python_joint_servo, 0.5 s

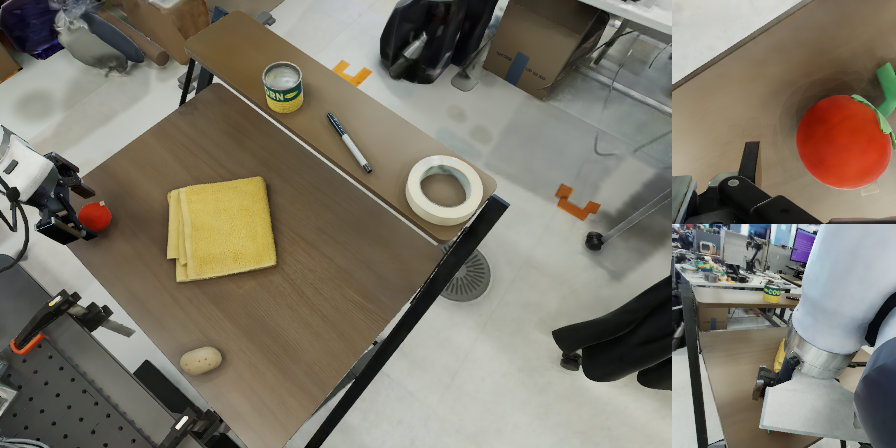R joints 64 45 -24 -126 20 169 61, 454 286 37, 17 -13 -98, 54 84 -2, 84. Camera 460 -276 710, 35 29 -89, 65 -76 0
arm.servo_j([1.125, 0.789, -0.419, -2.206, 0.352, 2.954, 1.059])
arm.gripper.move(0.084)

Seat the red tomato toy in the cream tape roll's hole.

arm.servo_j([1.097, 0.815, -0.390, -2.183, 0.388, 2.972, 1.033])
arm.gripper.move(0.039)
